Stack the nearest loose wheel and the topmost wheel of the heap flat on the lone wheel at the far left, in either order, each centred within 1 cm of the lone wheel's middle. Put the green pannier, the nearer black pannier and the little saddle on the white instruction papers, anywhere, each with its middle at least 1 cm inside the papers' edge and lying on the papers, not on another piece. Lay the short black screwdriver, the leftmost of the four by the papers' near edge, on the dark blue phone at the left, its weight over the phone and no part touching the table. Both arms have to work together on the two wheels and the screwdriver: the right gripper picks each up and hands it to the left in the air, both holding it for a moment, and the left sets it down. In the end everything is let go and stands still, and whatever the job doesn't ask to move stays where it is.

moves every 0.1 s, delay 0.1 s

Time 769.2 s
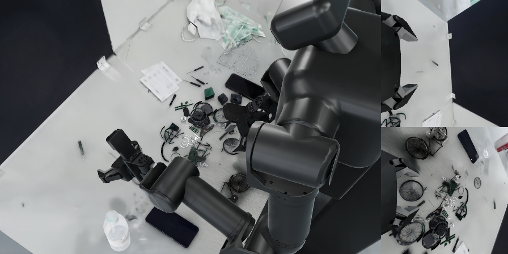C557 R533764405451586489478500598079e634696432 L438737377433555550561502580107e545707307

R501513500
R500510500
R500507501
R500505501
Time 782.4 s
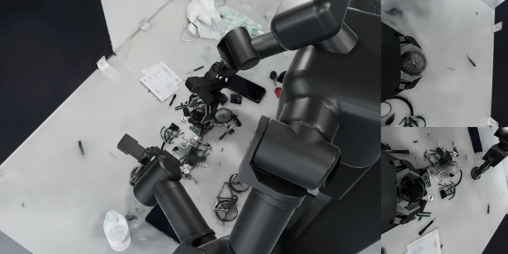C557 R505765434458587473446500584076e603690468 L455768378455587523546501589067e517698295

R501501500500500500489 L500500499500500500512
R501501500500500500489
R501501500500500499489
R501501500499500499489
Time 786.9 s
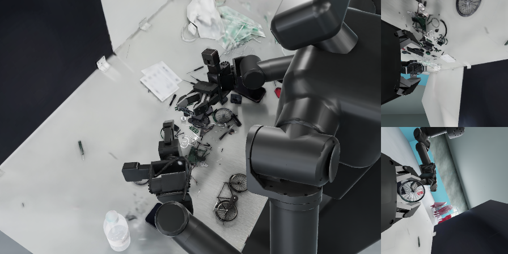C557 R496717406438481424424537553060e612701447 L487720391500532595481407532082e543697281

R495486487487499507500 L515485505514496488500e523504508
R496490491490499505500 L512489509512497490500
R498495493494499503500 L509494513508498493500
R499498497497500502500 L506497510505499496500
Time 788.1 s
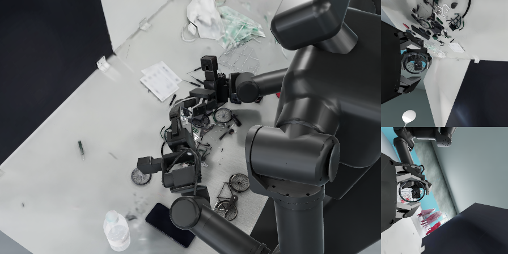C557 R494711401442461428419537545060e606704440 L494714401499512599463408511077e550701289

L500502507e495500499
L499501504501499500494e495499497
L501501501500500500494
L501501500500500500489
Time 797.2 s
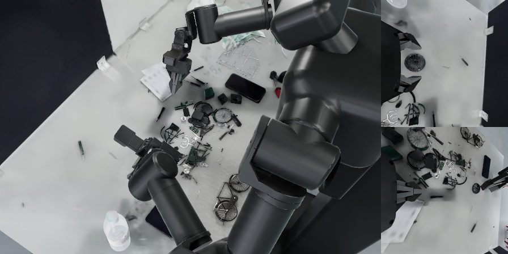C557 R485756456482587454406500535000e576682474 L456756378456587523546499589075e515696292

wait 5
R495501496500501500525
R491502491500501500525
R482503482500500500518
R476505477500499500505
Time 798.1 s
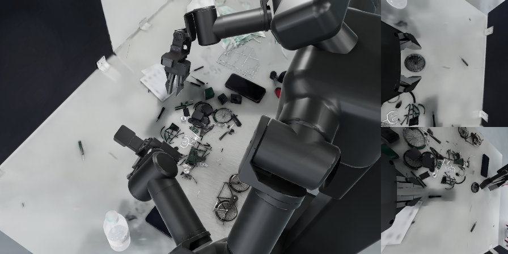C557 R483757453482586453407501537022e575682473 L456756377456587523546500589075e515696292

R483503483
R486507486
R483513484
R486516481
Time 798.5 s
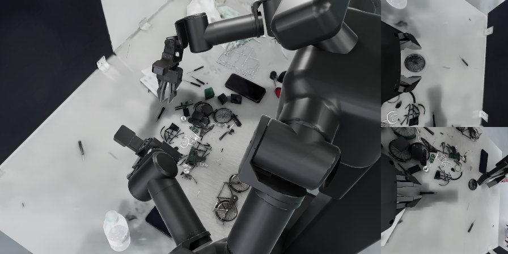C557 R476760446482586453407501537024e568684468 L456756377456587523546500589075e515696292

R492517489
R498515497
R499511498
R499508500
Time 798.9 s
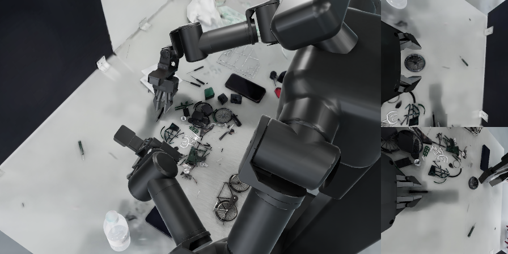C557 R473766442482586453407501536024e563685463 L456756377456587523546500589075e515696292

R499505500
R499502500501500501494
R499500500501500501494
R500501500501500500489
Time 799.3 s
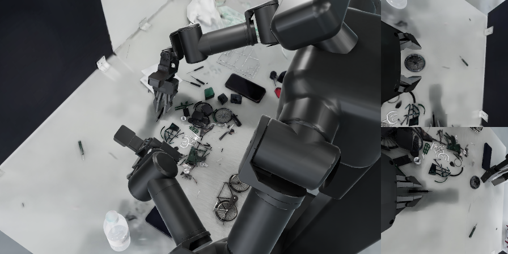C557 R473767442482586453407500536022e562685462 L456756377456587523546500589075e515696292

R500501501501500500489
R500501500500500500491
R500500500500500500493
R500500500500500500494
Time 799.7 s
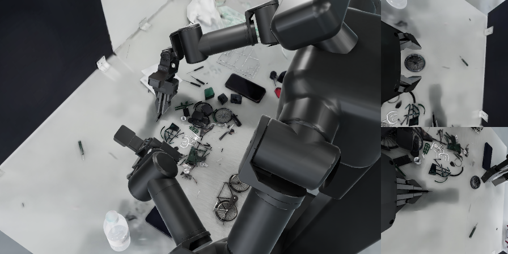C557 R473767442482586453407500537010e562685462 L456756377456587523546500589075e515696292

R500500500500500500495
R500500500500500500495
R500495500500500500504
R500490500
R500480500
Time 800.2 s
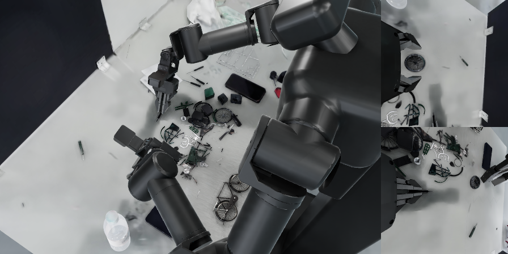C557 R473766442482587454407500537009e563685463 L456756377456587523546500589075e515696292

R499473500
R498476500
R499482500
R499490500
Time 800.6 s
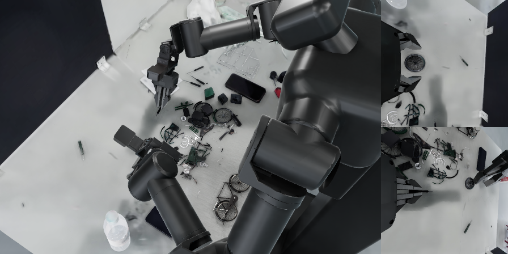C557 R473758442482587454407500536009e565684466 L456756377456587523546500589075e515696292

R499496500
hold
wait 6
R501497498498501499500 L502497501502500500500
R502495496495503499500 L504495502504501499500
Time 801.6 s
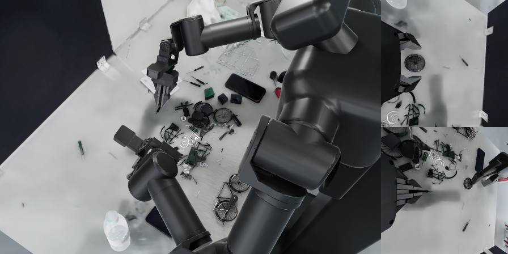C557 R473756442482586453407500537009e566684467 L456756377456587523546499589075e515696292

R504492492490506499500 L508492504509502497494
R507490489487508498500 L510489505513503497494
R508487487485509498500 L511488504514503496492
R509486486484509498500 L512487504514503496495
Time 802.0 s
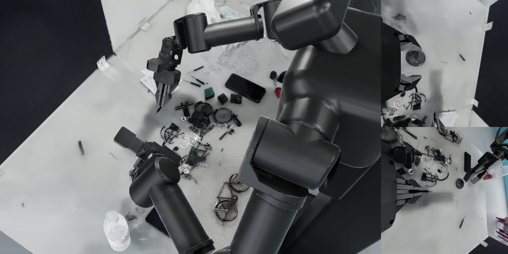C557 R474752438479578442411509544009e569686467 L459751380460584538549485586069e517694286

R509487486484509497500 L511486504515503496493
R509487486484510497500 L513487504515503496495
R508486486484510498500 L512487503514503496494
R509486487484510498500 L513487504515503495500
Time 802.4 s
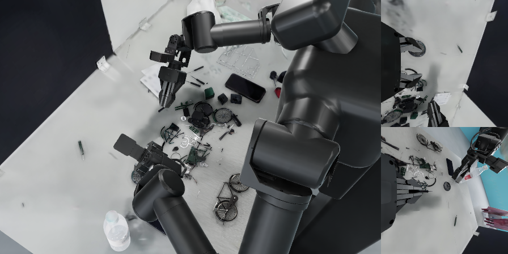C557 R477745432472563428418524552009e576689466 L463745383467575558552463577061e520691279

R509486487484510497500 L512486504515503495494
R509487487484510497500 L512487504514503496495
R508487487484509498500 L511486504515503496493
R508487485484509498500 L512487504515503495500
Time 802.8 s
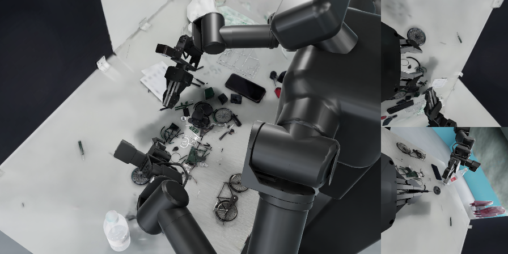C557 R481739426463546419427540556009e584693464 L468738385475561575553444564054e524688274

R508486485484510497500 L512487503514503495494
R509486485484510497500 L511487504514503496500
R509486486484510498500 L511488504515502496494e514503499
R509487486483510497500 L511488504515502495500e514504500
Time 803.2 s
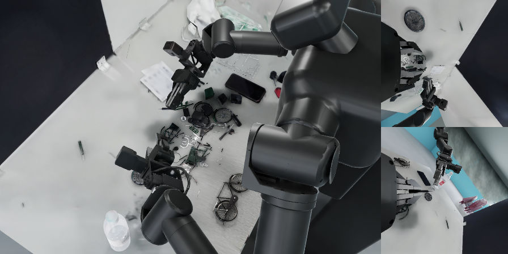C557 R484732420452528417437555554010e592697458 L473731388482544588552428546047e528687271

R509487486483509497500 L511488504514503495494
R509487486484509498500 L510487504514503496500
R509487486484510497500 L510487504515503496494
R509487486483510497500 L511487504515503495495
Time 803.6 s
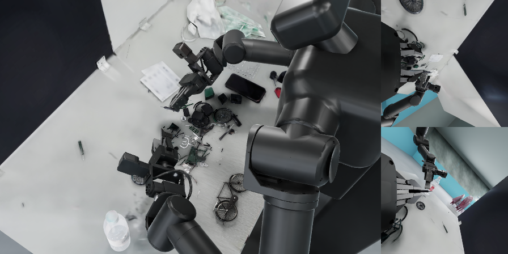C557 R487725415442510419446569547010e600702449 L478725390489524596549417527040e532688271

R509486486483510497500 L511487505515503495493
R509487486484510497500 L512487505515503495500
R509487487484510497500 L511487505515503495494
R509487487483510497500 L511487505515503495500
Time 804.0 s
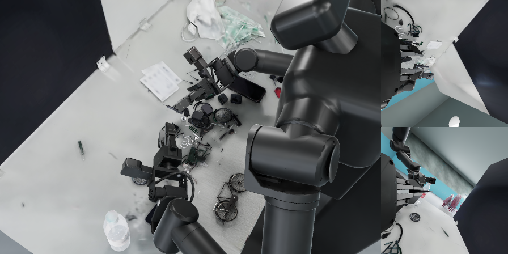C557 R490719409431493428455582536010e609704437 L483718392495503600545411504033e534691273

R509487487484509498500e523498479 L510487506514502496495
R508488487485509498500e523496485 L509487507513502496500
R507494489490506497500 L507489512510502497500
R505496491493503498500 L504492515506501498500
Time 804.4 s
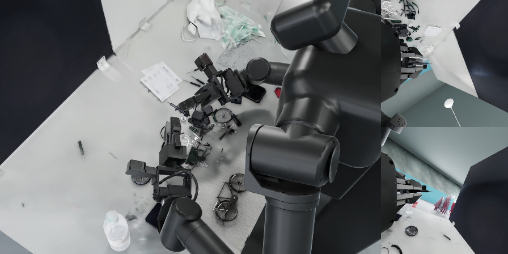C557 R492713405422481441461589523010e616704429 L487713395499483599539409485027e536694277

R502497496496502500500 L502495511504501499500
Re505497513 L501498509
Re505497520 L500499509
R501503497 L501498509
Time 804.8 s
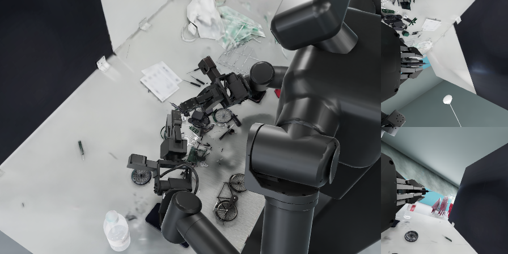C557 R493712404420478444462591519010e619703428 L487711400500479598538410480027e536696281

R500501498 L500499508
L501499507
Re502498512 L500499507e503505507
Re502497515 L501499507
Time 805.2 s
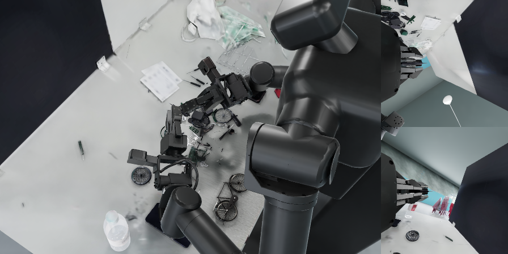C557 R493712404420478444462591519010e619703430 L488710403500479598538410480027e536698283

R501502498 L499499505
L499500502500500500494
L500501501499500499494
L500501501499500499489
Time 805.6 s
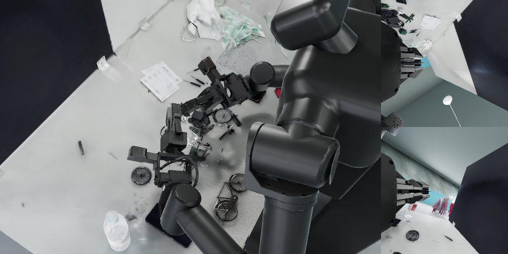C557 R493712403420479444462591519010e620702433 L487709404500479598538410481024e536699285

L501500500500500500489
L501500500501500500490
L500500500501500500492
L500501500500500500494
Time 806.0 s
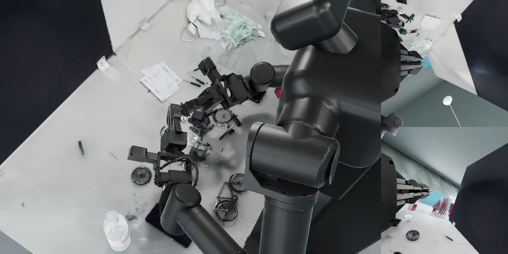C557 R494712403420479444462591519010e620702433 L488709404500479598538410480010e536699285

L500500500500500500495
L500500500500500500495
L500500500500500500495
L500500500500500500504
hold
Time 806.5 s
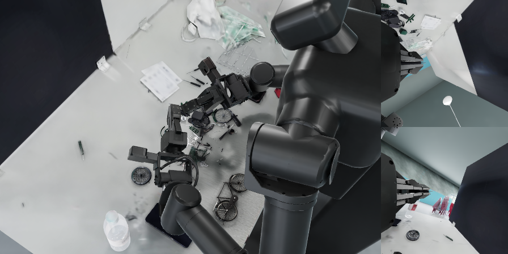C557 R494712403420479444462591519010e620702433 L488710405500479598538410480008e536699285

hold
hold
R500499500500500500519
R500499500500500500519
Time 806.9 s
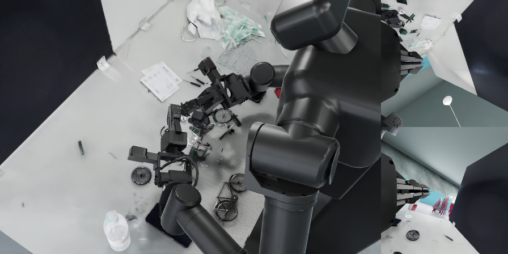C557 R494712403420479444462591519012e620702433 L488710405500479598538410480008e536699285

R500500500500500500514
hold
hold
hold
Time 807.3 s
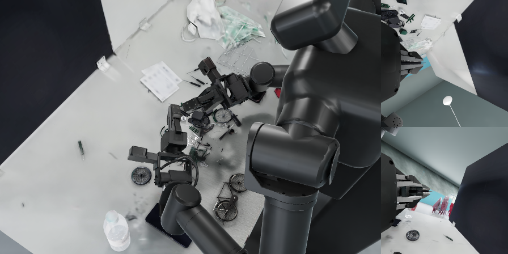C557 R493712403420479444462591519027e620702434 L488710405500479598538410480008e536698285

hold
R504502503 L500502495
R509503506501500500500 L500503490499500500500
R511509508506498499500 L499507482495500502500
R510512508509497498500 L499510476492500504500
R504514504513496498506 L498514474488500506500
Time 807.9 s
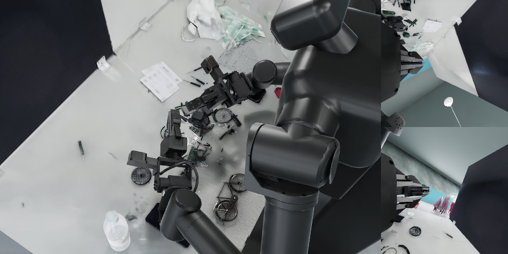C557 R497715405421482442463590523027e622701436 L487712399500483599540410484008e536696281

R498515499517495497506 L498516475485500507500
R495514497518494497506 L498516475484501508500
R495513496518493498500 L500517475483501508500
R494514496518493498500 L499516476483501508500
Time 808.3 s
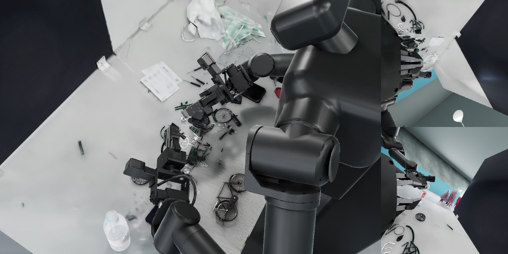C557 R496722406425501434465584542034e620700443 L486719389501505600549413504008e535688271

R494514496517494498500 L500516476484501507500
R495514497517494498505 L499516475484501507500
R495515496518493497505 L499517475484501508500
R494515497518493498506 L499516475484501508500e500483487
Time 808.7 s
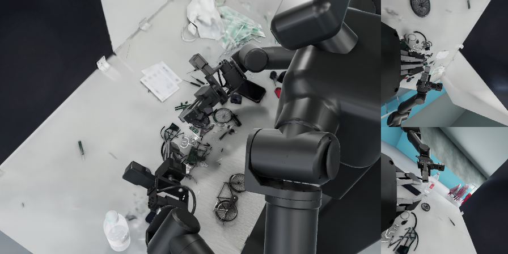C557 R494728405431522431463572559038e614699450 L485726379500529596559423524008e533679263

R494513496518494498500 L499516475483501507500
R495515496518494497505 L498516476483501508500
R495513496517493498500 L499515476484501508500
R494514497518493498500 L500516475484501507500
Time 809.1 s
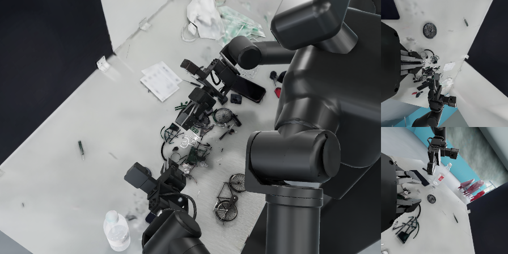C557 R492735404439543434460556573044e606698455 L484733369496552586567438541008e532672258

R494514497518494498500 L499516475484501507500
R494513496517494498505 L499516476484501508500
R494514495517493497505 L500516476484501508500
R494514496518493498506 L500516476484501507500
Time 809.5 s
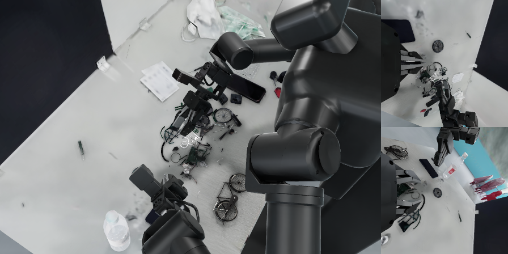C557 R490742403446562443456537582047e597698458 L483740358489570571574458553008e530666255

R493514497518494498500 L499515476483501507500
R495514496517494497500 L499514477484501507500
R495511496515494498500 L500512481487501506500
R496508497510496499500 L501510486491501504500e501501500
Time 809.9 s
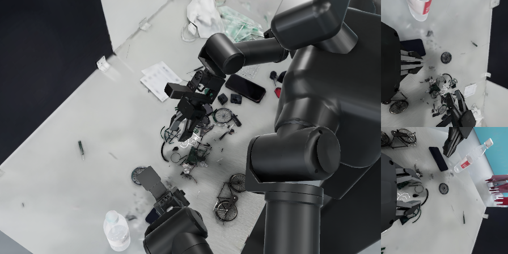C557 R487748402453577456450518585052e586697458 L482747348481583553577480560008e528663254

R497508498508497499500 L501508489492501503500
R498508499508497498500 L500507490493501503500
R498506498507497498500 L500505492494501503500
R497505499506498499500 L500505493495500502500
